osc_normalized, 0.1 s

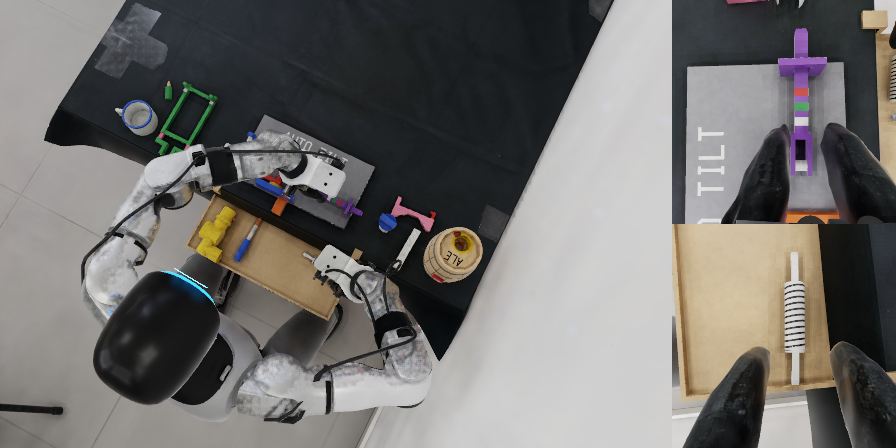R 221 -116 1, 4 50 -86, 100 -6 1, 35. L 336 -25 66, 3 -52 -85, -100 -5 0, 20. Camera 101 -177 1220, 16 9 -98, 49 -87 0

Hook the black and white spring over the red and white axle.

[0.000, 0.010, -0.026, 0.000, 0.000, 0.000, 0.09, 0.000, 0.000, 0.000, 0.000, 0.000, 0.000, 0.48]
